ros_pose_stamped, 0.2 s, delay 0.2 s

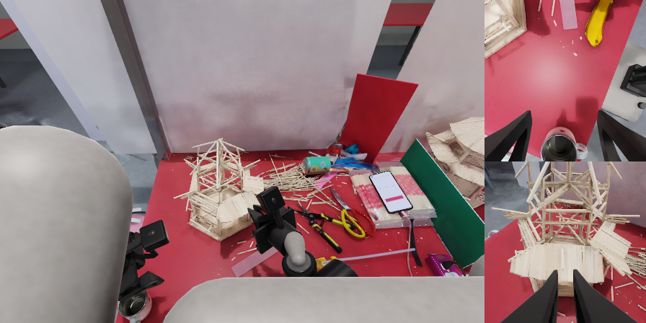R 379 33 223, 78 52 -34, 56 -83 3, 13. L 253 245 200, 21 -45 -86, -91 -42 -1, 57. Base. Camera 63 62 720, 70 0 -72, 0 -100 0
right_pose: {position: {x: 0.3787, y: 0.0332, z: 0.2232}, orientation: {x: -0.779, y: -0.249, z: -0.554, w: 0.157}}
right_gripper: {position: 0.0130}
left_pose: {position: {x: 0.2532, y: 0.2451, z: 0.2002}, orientation: {x: 0.813, y: -0.521, z: 0.221, w: 0.138}}
left_gripper: {position: 0.0572}
base: {forward: 0.0000, left: 0.0000, turn_left: 0.000}

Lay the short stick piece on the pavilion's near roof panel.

right_pose: {position: {x: 0.3762, y: 0.0333, z: 0.2204}, orientation: {x: -0.782, y: -0.250, z: -0.550, w: 0.157}}
right_gripper: {position: 0.0134}
left_pose: {position: {x: 0.2532, y: 0.2451, z: 0.2002}, orientation: {x: 0.813, y: -0.522, z: 0.221, w: 0.137}}
left_gripper: {position: 0.0577}
